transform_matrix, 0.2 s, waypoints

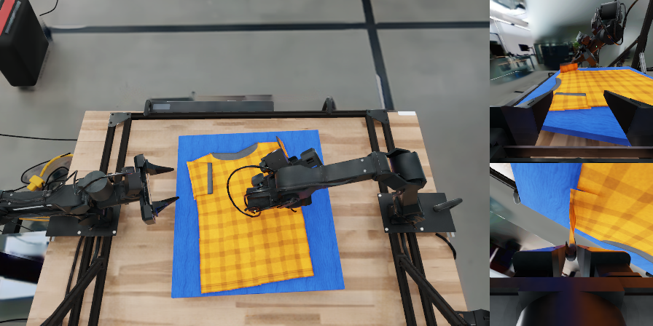R 112 -98 176, 81 -3 -59, -27 87 -42, 13. L 49 215 171, 24 -97 -10, -97 -23 -8, 80. Camera -305 13 1019, 44 0 -90, -1 -100 -1
right matrix: -0.526 -0.275 0.805 0.112 -0.500 0.865 -0.031 -0.098 -0.688 -0.419 -0.592 0.176; gripper: 0.013
left matrix: -0.058 -0.969 0.240 0.049 -0.114 -0.233 -0.966 0.215 0.992 -0.084 -0.097 0.171; gripper: 0.080

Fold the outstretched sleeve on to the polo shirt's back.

right matrix: -0.524 -0.278 0.805 0.111 -0.504 0.863 -0.030 -0.095 -0.687 -0.422 -0.592 0.176; gripper: 0.000
left matrix: -0.060 -0.969 0.240 0.049 -0.115 -0.232 -0.966 0.215 0.992 -0.085 -0.098 0.171
